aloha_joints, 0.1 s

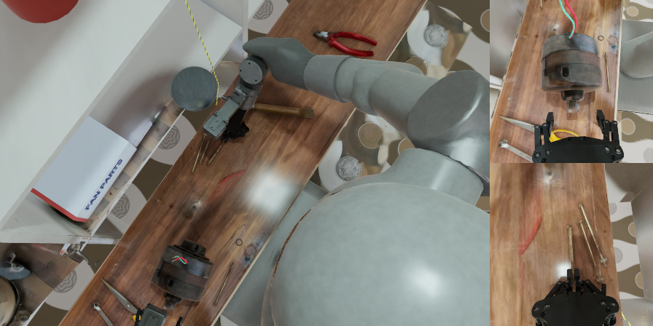R joints 22 21 -37 -34 -19 -20 54, 354 -171 15, 1 56 -83, 100 -1 0, 3. L joints 19 48 14 -86 7 -6 -56, 225 274 118, 11 -57 -82, -98 -19 0, 70. Camera 156 39 1238, 9 -14 -98, -84 -55 0
[0.335, 0.845, 0.239, -1.509, 0.114, -0.113, -0.971, 1.00, 0.391, 0.364, -0.647, -0.585, -0.331, -0.348, 0.934, 0.05]

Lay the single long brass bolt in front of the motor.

[0.335, 0.845, 0.239, -1.509, 0.114, -0.113, -0.971, 1.00, 0.362, 0.398, -0.639, -0.671, -0.319, -0.310, 0.961, 0.00]
